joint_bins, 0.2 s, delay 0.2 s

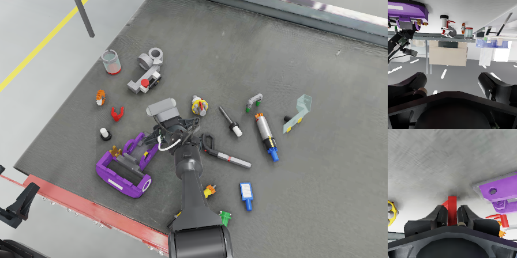R joints 29 129 -97 34 22 -45, 501 33 32, 50 50 -70, -71 70 -1, 13. L joints -1 1 0 -2 7 -2, 187 262 156, 99 -10 -6, 10 99 -5, 86. Camera 131 -195 760, 46 17 -87, 35 -94 0

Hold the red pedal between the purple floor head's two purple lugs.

126 118 130 116 128 141 0 128 128 128 128 128 128 236
